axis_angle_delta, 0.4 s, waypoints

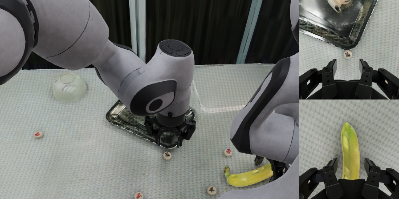R 309 -385 27, 0 0 -100, -92 -40 0, 54. L 383 -113 82, 0 0 -100, -17 -98 0, 46. Camera -142 -34 816, 68 -3 -73, -5 -100 0

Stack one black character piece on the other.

right position: 1.8 -1.1 6.6; rotation: 0.13 0.13 -0.98 1.8; gripper: 5.4
left position: 0.1 0.0 -2.1; gripper: 4.6
